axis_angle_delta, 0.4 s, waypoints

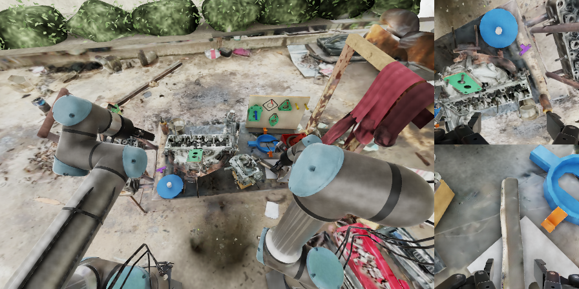R 488 -324 44, 26 22 -94, 65 -76 0, 54. L 480 285 376, 48 -23 -85, 42 91 0, 82. Camera -43 26 924, 63 -4 -77, -8 -100 -2

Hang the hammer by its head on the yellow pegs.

right position: 0.1 0.0 -0.5; gripper: 5.4
left position: 0.0 0.0 0.0; gripper: 8.2
